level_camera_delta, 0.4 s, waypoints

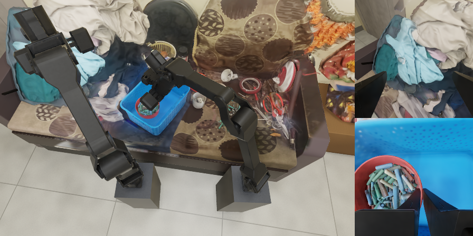R -94 736 492, -40 90 16, 58 11 81, 2. L -354 451 478, -45 51 73, 85 1 52, 85. Camera 849, 0 88 47, 100 1 0

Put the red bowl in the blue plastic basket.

R504524496500500501498 L500500500500500500500
